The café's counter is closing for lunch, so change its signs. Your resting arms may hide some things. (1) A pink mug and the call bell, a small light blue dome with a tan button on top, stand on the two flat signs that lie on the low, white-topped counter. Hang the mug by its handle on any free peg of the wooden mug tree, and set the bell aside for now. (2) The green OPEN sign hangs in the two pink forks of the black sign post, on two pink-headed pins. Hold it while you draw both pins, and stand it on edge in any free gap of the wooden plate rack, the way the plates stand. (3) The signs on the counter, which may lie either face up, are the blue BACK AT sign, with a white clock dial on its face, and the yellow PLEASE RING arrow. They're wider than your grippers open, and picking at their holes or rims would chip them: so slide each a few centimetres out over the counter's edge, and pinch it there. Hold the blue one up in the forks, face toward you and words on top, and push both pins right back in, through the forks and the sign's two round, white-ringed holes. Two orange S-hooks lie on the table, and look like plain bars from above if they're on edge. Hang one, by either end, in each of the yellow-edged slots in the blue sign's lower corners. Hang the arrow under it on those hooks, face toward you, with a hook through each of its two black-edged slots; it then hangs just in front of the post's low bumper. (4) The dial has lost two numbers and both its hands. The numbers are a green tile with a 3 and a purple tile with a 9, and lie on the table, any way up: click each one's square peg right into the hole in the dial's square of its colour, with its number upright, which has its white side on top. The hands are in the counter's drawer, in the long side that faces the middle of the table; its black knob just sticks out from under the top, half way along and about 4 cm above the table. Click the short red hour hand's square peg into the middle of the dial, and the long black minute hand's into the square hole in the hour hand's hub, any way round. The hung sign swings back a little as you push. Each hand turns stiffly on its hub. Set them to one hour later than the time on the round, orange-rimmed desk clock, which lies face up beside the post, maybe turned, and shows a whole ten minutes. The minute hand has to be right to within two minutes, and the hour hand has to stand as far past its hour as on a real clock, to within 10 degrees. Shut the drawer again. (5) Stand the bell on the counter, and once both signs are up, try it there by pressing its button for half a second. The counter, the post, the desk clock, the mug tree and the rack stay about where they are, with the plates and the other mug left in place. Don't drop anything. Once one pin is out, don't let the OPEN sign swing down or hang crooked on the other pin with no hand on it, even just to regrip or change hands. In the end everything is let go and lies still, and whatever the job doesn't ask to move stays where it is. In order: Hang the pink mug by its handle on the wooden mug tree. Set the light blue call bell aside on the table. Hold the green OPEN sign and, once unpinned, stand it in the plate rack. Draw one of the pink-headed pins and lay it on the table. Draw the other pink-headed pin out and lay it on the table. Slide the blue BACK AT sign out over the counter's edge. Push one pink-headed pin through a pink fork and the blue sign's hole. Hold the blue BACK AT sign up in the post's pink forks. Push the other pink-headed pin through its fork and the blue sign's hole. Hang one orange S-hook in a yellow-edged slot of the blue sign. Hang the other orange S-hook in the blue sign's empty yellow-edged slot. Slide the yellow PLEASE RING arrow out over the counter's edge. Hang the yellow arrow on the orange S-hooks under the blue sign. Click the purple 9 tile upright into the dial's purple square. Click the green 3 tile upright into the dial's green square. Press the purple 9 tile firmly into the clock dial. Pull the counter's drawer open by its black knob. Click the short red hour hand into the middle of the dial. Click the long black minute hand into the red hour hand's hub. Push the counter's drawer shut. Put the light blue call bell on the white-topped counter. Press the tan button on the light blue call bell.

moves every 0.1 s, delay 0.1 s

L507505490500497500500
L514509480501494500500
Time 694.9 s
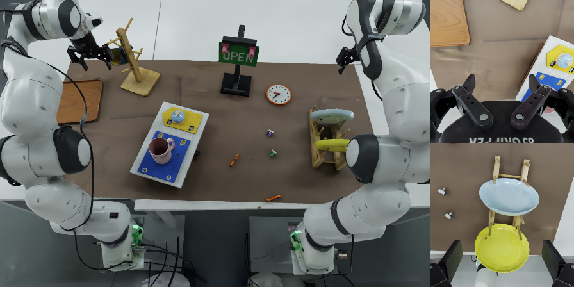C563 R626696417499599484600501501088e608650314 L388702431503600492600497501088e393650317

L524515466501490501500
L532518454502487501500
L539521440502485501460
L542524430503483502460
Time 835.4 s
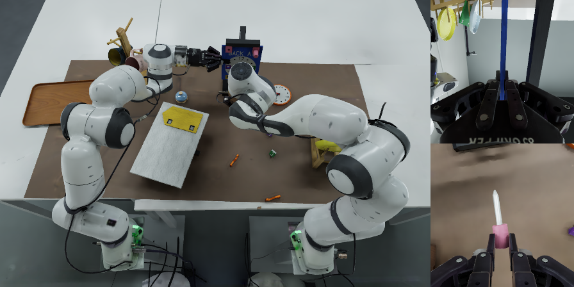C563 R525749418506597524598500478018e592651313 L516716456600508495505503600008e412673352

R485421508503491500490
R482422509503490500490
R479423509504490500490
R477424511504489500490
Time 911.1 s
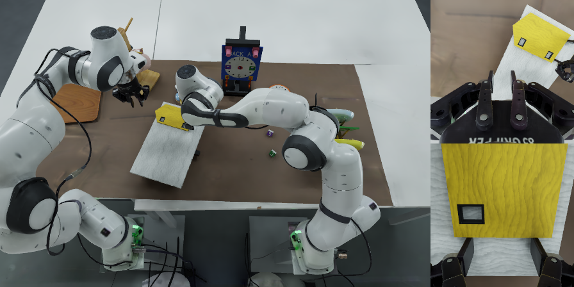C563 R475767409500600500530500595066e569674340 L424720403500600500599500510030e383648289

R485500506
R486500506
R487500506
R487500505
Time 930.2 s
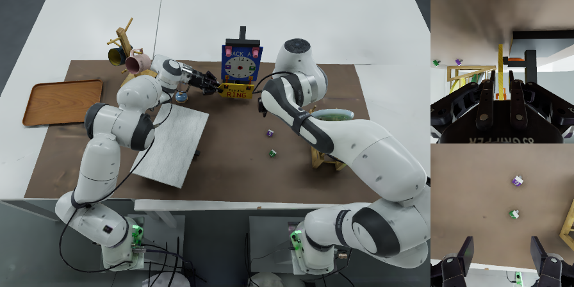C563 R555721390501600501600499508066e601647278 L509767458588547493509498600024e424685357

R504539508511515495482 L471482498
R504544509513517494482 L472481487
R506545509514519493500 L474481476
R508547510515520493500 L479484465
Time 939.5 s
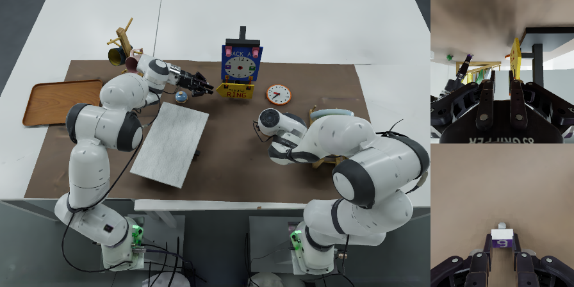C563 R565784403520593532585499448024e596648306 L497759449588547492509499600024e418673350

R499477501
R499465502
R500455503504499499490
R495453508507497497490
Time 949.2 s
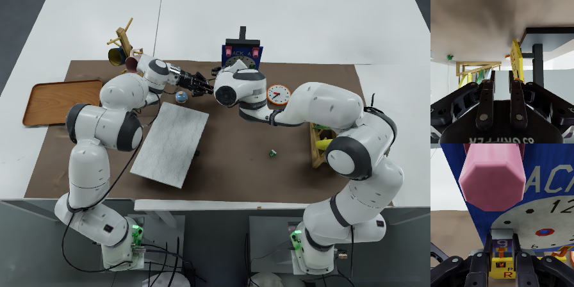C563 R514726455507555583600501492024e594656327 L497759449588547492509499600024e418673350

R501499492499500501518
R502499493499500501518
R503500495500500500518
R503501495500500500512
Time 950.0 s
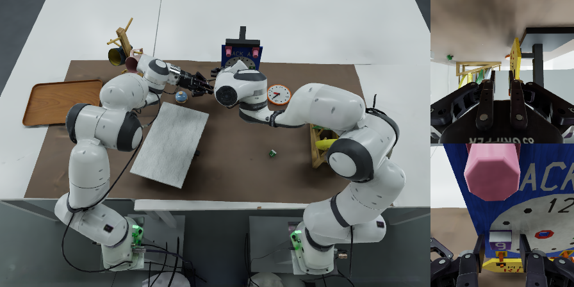C563 R514725453506556582600501492042e595655325 L497759449588547492509499600024e418673350

hold
hold
hold
R499500490
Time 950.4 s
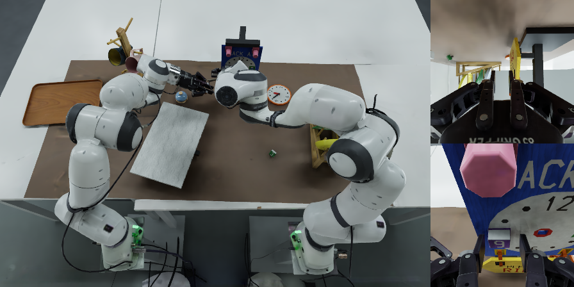C563 R514725453506556582600501492042e595655325 L497759449588547492509499600024e418673350

R498500479
R500501469499499499500
R503501464499498496500
R508504465498495491500
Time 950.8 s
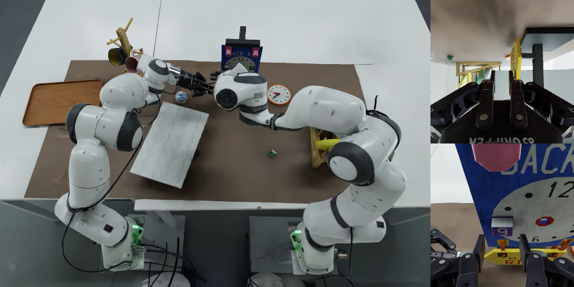C563 R513727448505558582600502493042e594654322 L497759449588547492509499600024e418673350

R513507469496492486500
R519513470493487480500
R523518470491484475500
R525521467489480471500
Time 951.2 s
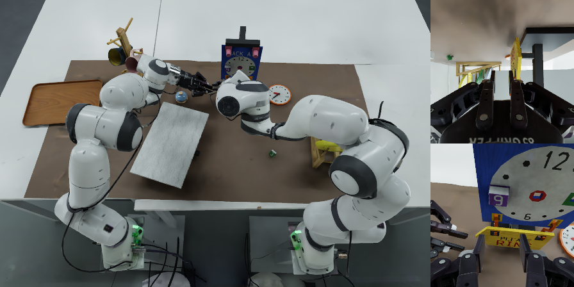C563 R515730438506562578599489501042e593651313 L497759449588547492509499600024e418673350

R526523464488478468500
R527523462488477466506
R527523461488476465506
R528523460488476465506
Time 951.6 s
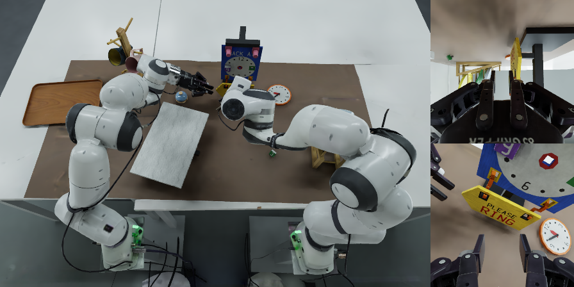C563 R524740427511572569587459529047e592649304 L497759449588547492509499600024e418673350

R528523460487476465500
R528522460487476465500
R526521459487476464500
R525520460487476465500
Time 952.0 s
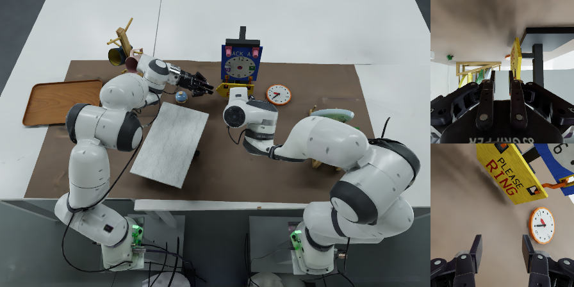C563 R531748417519577561564443552048e590648298 L497759449588547492509499600024e418673350

R524519461487477466500
R523518463487477467500
R523518464487477468500
R521517465487478469500
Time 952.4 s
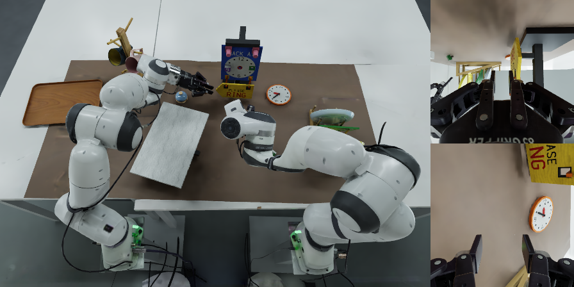C563 R539756405531577556529437571048e589648294 L497759449588547492509499600024e418673350

R521516466487478469500
R519515467488478469500
R518515467488477469500
R517515468488477469500
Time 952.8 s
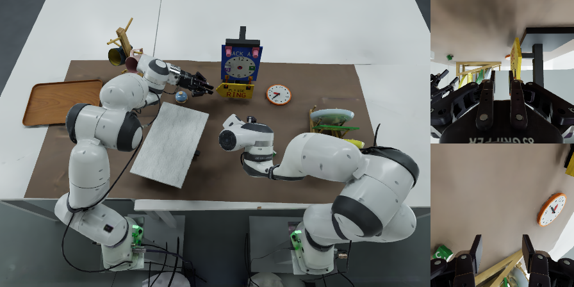C563 R547764395542575551497445583048e589648293 L497759449588547492509499600024e418673350

R516515470489476469500
R515515472489476469500
R513517473488476469500
R510518474488477471500
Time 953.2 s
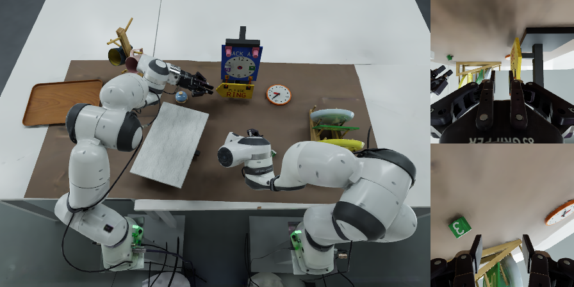C563 R555769384553567551467461586048e588648292 L497759449588547492509499600024e418673350

R507519476488478473500
R503519479488480476500
R501517482489482479500
R498516485490484481500
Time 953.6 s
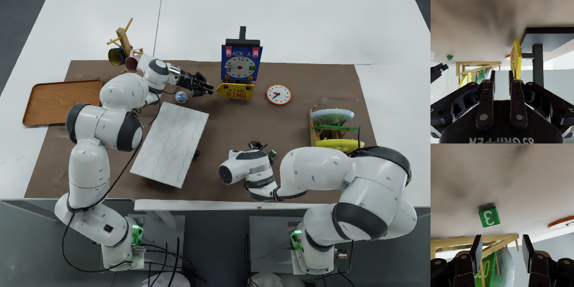C563 R561774376560559554445482582048e588648293 L497759449588547492509499600024e418673350

R496514487491485483500
R492510493493488488500
R488507497495491492500
R486503501497493495500
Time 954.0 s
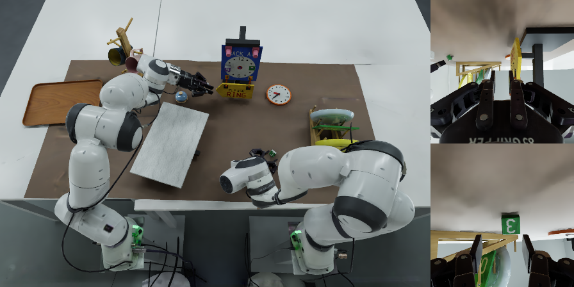C563 R564778371563555555436497577048e587648297 L497759449588547492509499600024e418673350

R485501503498493496500
R484500503499494497500
R484500503499494497500
R486500502499495498500
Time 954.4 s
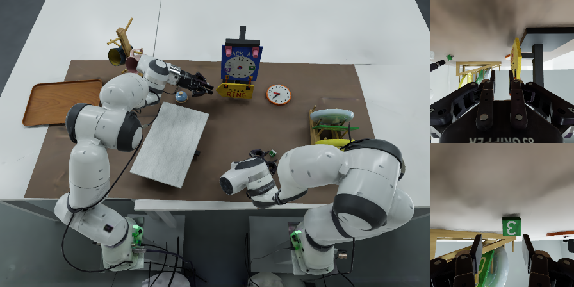C563 R563778372563554557434498575048e587649299 L497759449588547492509499600024e418673350

R489501502499497499500
R493501502
R497501501
hold
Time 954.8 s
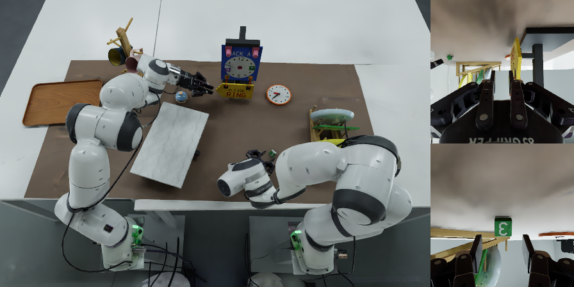C563 R560779372561554558432500573048e587649301 L497759449588547492509499600024e418673350

hold
R502499500
R502499501
R502499501
R502499501
R502499500
R502499500
R502499500
R502499500
R502499500
R502499500
R502499500
R502499500
R502499500
R501498501
R501498501
R501498501
R506503506
R510507510
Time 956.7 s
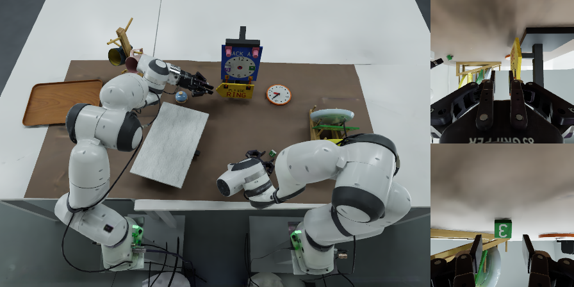C563 R561779372562554558432500573048e587649302 L497759449588547492509499600024e418673350

R511509511
R511511510
R508512509
R505513507
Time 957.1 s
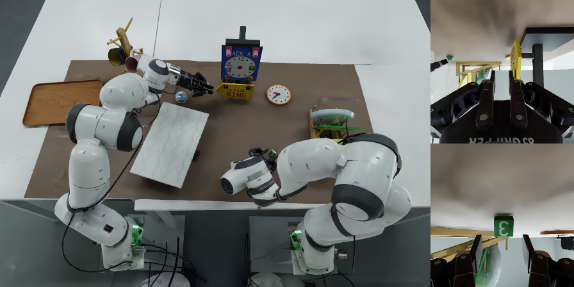C563 R565779375562552559432499573048e587649303 L497759449588547492509499600024e418673350

R504513506497500502500
R503514505497500502500
R502514504497500502500
R500516502497500501500
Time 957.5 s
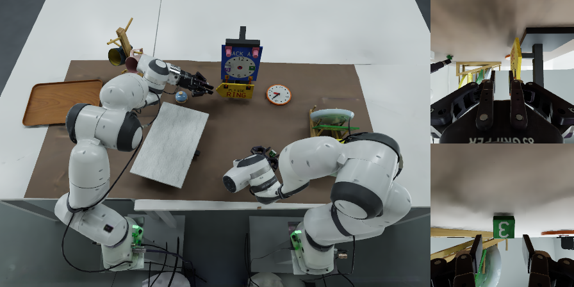C563 R567780378562551559432499573048e588649304 L497759449588547492509499600024e418673350

R498518500497501502500
R497518498497501502500
R496518498496501502500
R496516498496501501500
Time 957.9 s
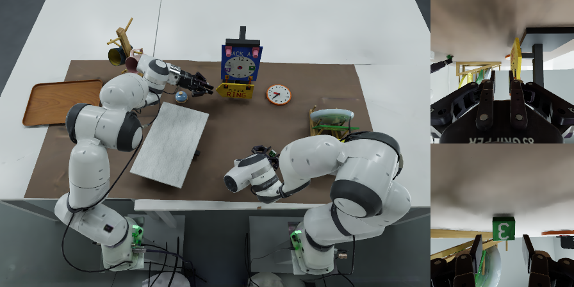C563 R568780378562551559431498573048e588649305 L497759449588547492509499600024e418673350

R496515498497501501500
R496514499497501501500
R496513499497501501500
R497512499497501501500
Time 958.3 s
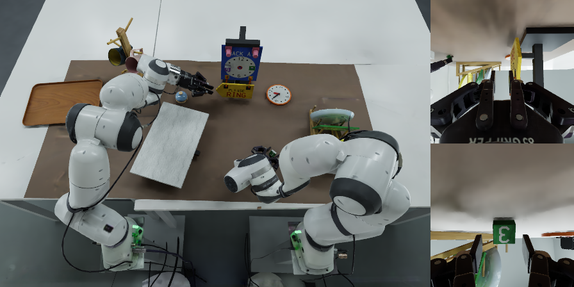C563 R568781378562552559431498573048e588650306 L497759449588547492509499600024e418673350

R497510499497501501500
R498507500
R498503500
hold
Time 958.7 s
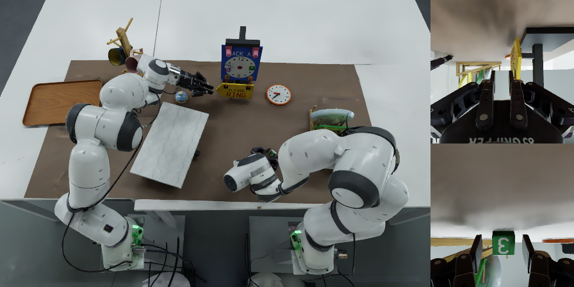C563 R567785378562554557432500573048e588651310 L497759449588547492509499600024e418673350

hold
R500497500
R501497499
R501497499
R501497499
R501497499
R501497499
R501497499
R501497499
R501497499
R501497499
R501497499
R501497499
R501498499
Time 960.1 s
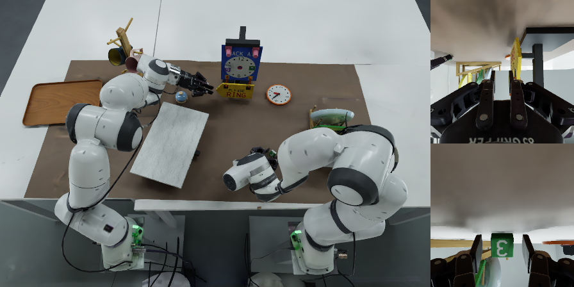C563 R567785378562554557432500574048e588651311 L497759449588547492509499600024e418673350

hold
hold
hold
hold
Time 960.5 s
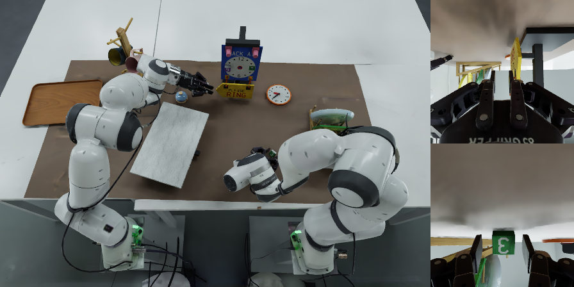C563 R567784378562553558432500573048e588651310 L497759449588547492509499600024e418673350

hold
hold
R499501500499500500460
R499501500499500500460
R499501500500500500460
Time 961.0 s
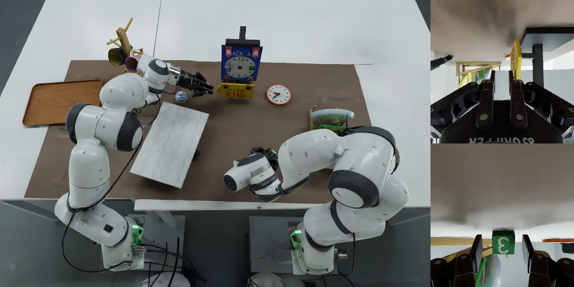C563 R567784378562554558432500573040e588651310 L497759449588547492509499600024e418673350

R499501500500500500468
R499501500500500500476
R500501500500500500476
R500501500500500500476
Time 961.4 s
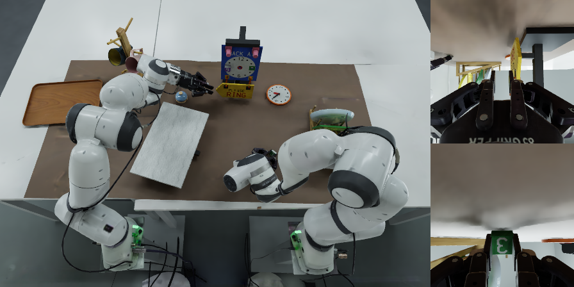C563 R567784378561554558432500573024e588650309 L497759449588547492509499600024e418673350

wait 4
R500488500
R500475500
R499462502
R499450505502498499490
R495449516506494497490
R492453524510490496490
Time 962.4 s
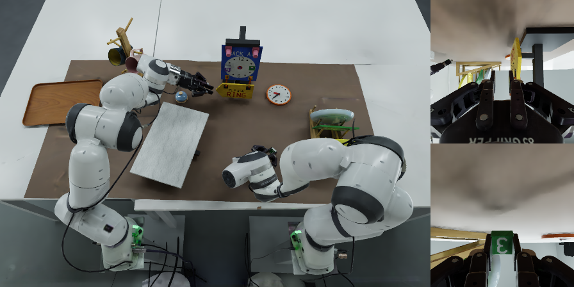C563 R565774380561554558431500573024e588649298 L497759449588547492509499600024e418673350

R488456535513486494490
R482458545515483492490
R478458553517481491490
R477456558518481491490
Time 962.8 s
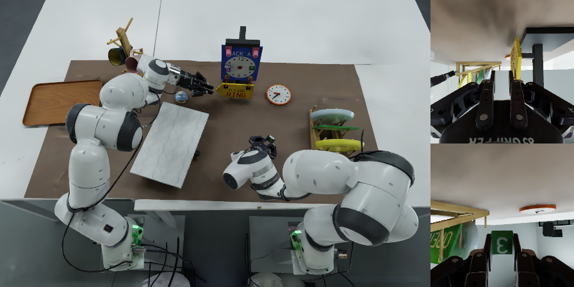C563 R560761390553540575420496559024e588648290 L497759449588547492509499600024e418673350

R476455561519482492490
R475456561519482493490
R473459561518482494490
R472462562517482494490
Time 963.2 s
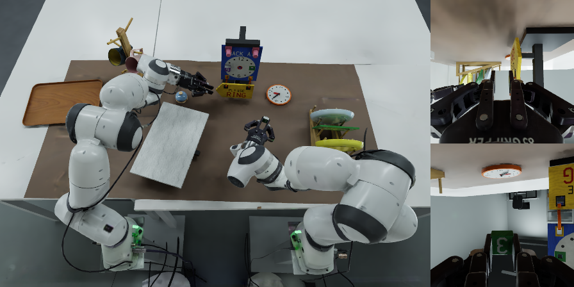C563 R553745407538517591408495539024e588648292 L497759449588547492509499600024e418673350

R472465563517483494490
R472466564517483494490
R473470561515484495490
R475473559514484496490
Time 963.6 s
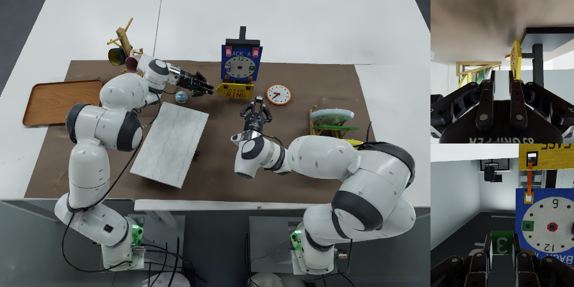C563 R546733421521499598402498521024e589648297 L497759449588547492509499600024e418673350

R481480553511488498490
R486485548508491500490
R492492545504495501490
R495496545502498502490
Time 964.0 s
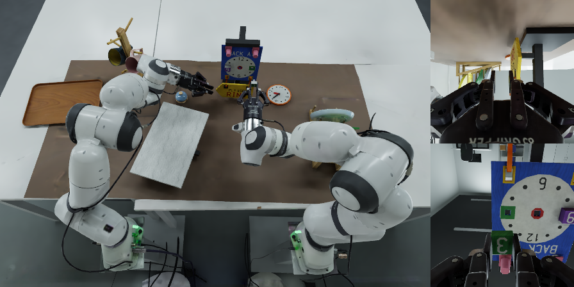C563 R541725434508486599400503508024e591649306 L497759449588547492509499600024e418673350

R498501535
R499505526
R499507518
R499507514
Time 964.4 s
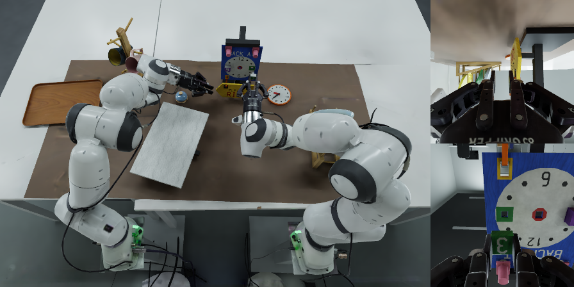C563 R540723441507485599400501507024e593650312 L497759449588547492509499600024e418673350

R499505512
R500505511
R500504508
R500503505
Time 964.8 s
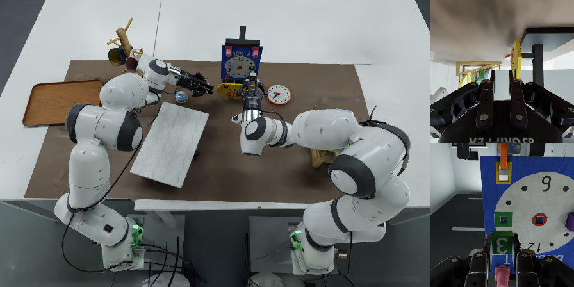C563 R540724443507485599400501507024e593651314 L497759449588547492509499600024e418673350

hold
R499499498
R499498497
R499497497
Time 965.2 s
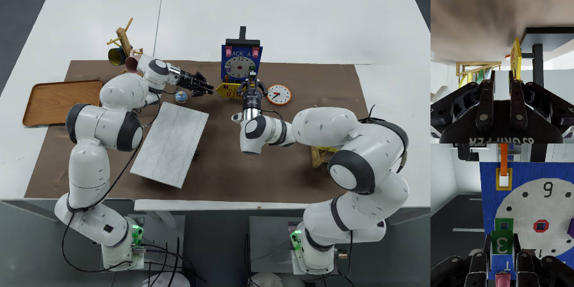C563 R540725445507486599400500507024e594652317 L497759449588547492509499600024e418673350

R500498497
R501498498
R502498498
R502498498
R502498498
R502498498
R501498498
R501499501496500501490
R501499504493500502490
R502498507489500502490
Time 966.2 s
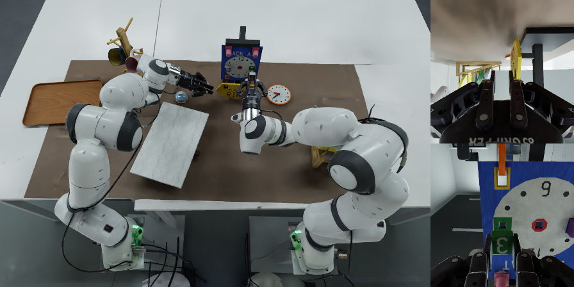C563 R540726445506487599400500506024e594651316 L497759449588547492509499600024e418673350

R503496509488501503490
R502494508489501503490
R502495506493501502490
R502497505496501501490
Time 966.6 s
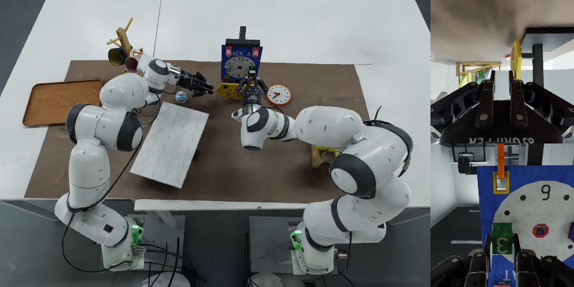C563 R540725448506497600400499506024e594651314 L497759449588547492509499600024e418673350

R502500503497501501490
R502502503497501501490
R502502502497501501490
R502501502497501501490
R502501502497501502490
R502501503497502502490
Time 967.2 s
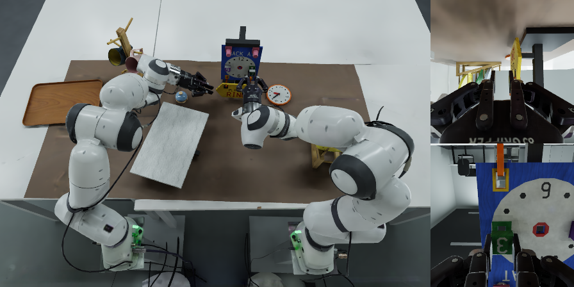C563 R540725448506497600400500506024e594650313 L497759449588547492509499600024e418673350

R502500502
R502499501
hold
hold
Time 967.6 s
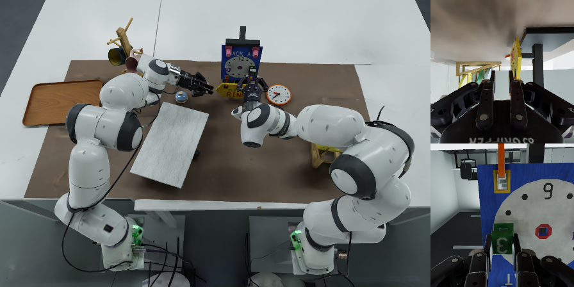C563 R540725449507500600400498507024e594650313 L497759449588547492509499600024e418673350

hold
R498499498
R498499498
R499499499
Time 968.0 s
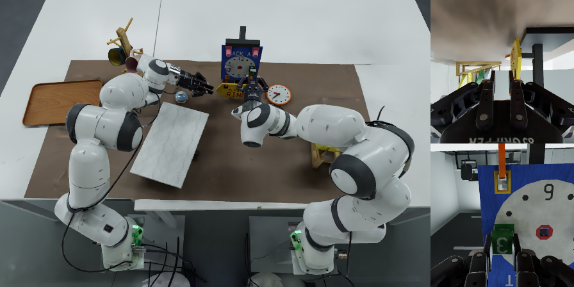C563 R540725449508500600400498508024e594650313 L497759449588547492509499600024e418673350

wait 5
R500500502
R501500505
R501500508504500499490
R500501511507499499490
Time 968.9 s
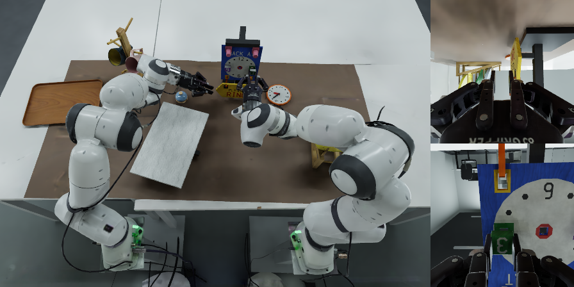C563 R541724449508500600400498508024e594650313 L497759449588547492509499600024e418673350

R498502510506499499490
R496507511507498500490
R495510512508498500490
R494511512507498501490
